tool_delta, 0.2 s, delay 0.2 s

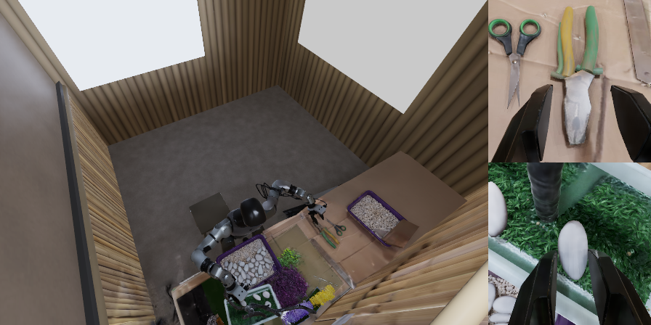R -12 1302 117, 47 72 -51, -67 -9 -74, 22. L 475 1360 554, 48 60 -65, -80 -2 -60, 46. Camera 1433, 0 80 60, 100 0 0

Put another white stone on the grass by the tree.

R501500500500500500491 L500500500500500500499
